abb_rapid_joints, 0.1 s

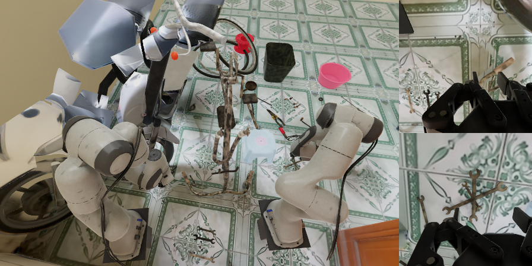R joints -35 52 -4 -125 -20 178 -12, 378 -691 130, -4 -5 -100, 12 99 -5, 87. L joints -35 14 -6 -170 -10 183 74, 235 210 278, -1 0 -100, 96 -27 -1, 39. Camera -167 18 1434, 53 -2 -85, -7 -100 -2
T_ROB_R: MoveAbsJ [-35.3,52.4,-4.3,-125.4,-19.9,178.1,-12.4], vmax, fine, tool0;
T_ROB_R: g_MoveTo 87.1;
T_ROB_L: MoveAbsJ [-35.1,14.3,-5.8,-169.8,-10.5,183.3,74.1], vmax, fine, tool0;
T_ROB_L: g_MoveTo 38.7;

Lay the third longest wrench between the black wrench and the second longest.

T_ROB_R: MoveAbsJ [-40.8,58.8,-0.7,-118.6,-20.2,177.9,-15.4], vmax, fine, tool0;
T_ROB_R: g_MoveTo 87.6;
T_ROB_L: g_MoveTo 38.3;
